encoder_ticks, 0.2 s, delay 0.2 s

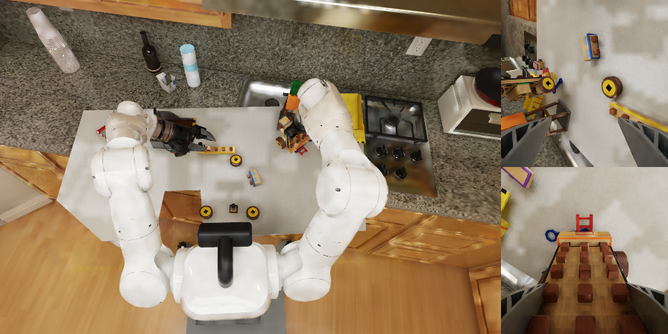R joints -109 77 93 -88 -63 -42 -37, 517 -254 227, 34 -3 -94, -54 82 -21, 78. L joints -54 -87 107 -85 14 -53 69, 477 83 194, 11 -76 -65, -4 65 -76, 66. Camera -117 -39 1085, 48 -3 -88, -3 -100 2
807,2928,3101,1051,1337,1568,1623,78,1438,1059,3260,1076,2209,1440,2839,66

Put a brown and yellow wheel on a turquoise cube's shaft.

807,2928,3100,1051,1336,1569,1623,36,1392,1117,3267,1115,2319,1380,2889,67
